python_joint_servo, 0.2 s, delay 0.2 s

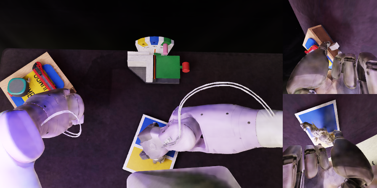R joints 112 -18 -45 104 -133 -3 19, 327 7 87, 28 -11 -96, 9 -99 14, 70, tips -64 -54 200, -63 -135 200, -28 -77 100, -9 -79 93, 10 -87 83. L joints 113 -21 -77 82 71 -49 -20, 464 365 43, 37 -12 -92, -57 75 -32, 47, tips -54 69 199, -53 126 200, -23 75 103, -3 77 97, 16 85 87. Camera 172 64 1050, 33 -1 -95, -2 -100 0
right.servo_j([1.961, -0.318, -0.783, 1.810, -2.328, -0.044, 0.338])
right.gripper.move(0.070)
right.move_thumb(-0.064, -0.054, 0.200)
right.move_index(-0.063, -0.135, 0.200)
right.move_middle(-0.028, -0.077, 0.100)
right.move_ring(-0.009, -0.079, 0.093)
right.move_little(0.010, -0.087, 0.083)
left.servo_j([1.969, -0.360, -1.350, 1.437, 1.238, -0.847, -0.351])
left.gripper.move(0.047)
left.move_thumb(-0.054, 0.069, 0.199)
left.move_index(-0.053, 0.126, 0.200)
left.move_middle(-0.023, 0.075, 0.103)
left.move_ring(-0.003, 0.077, 0.097)
left.move_little(0.016, 0.085, 0.087)

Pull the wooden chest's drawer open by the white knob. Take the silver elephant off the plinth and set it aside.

right.servo_j([1.957, -0.289, -0.823, 1.795, -2.321, -0.077, 0.298])
right.gripper.move(0.023)
right.move_thumb(-0.060, -0.067, 0.199)
right.move_index(-0.056, -0.122, 0.199)
left.servo_j([1.935, -0.345, -1.347, 1.403, 1.244, -0.837, -0.346])
left.gripper.move(0.005)
left.move_thumb(-0.047, 0.081, 0.195)
left.move_index(-0.047, 0.111, 0.195)
